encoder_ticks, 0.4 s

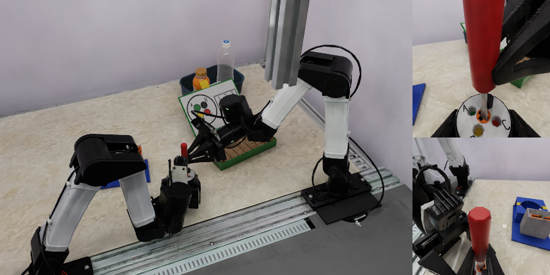R joints 49 100 36 45 -48 -14, 169 -11 122, -16 96 -22, 99 16 -2, 15. L joints -87 123 38 71 -57 -13, 162 2 58, 86 -49 -14, -49 -87 0, 56. Camera -643 245 909, 72 -27 -64, -36 -93 -1
2608,3181,2459,2554,1496,1893,15,1062,3447,2477,2853,1400,1905,56

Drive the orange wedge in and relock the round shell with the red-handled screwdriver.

2708,3131,2365,2659,1792,2007,0,1060,3447,2477,2852,1399,1904,15
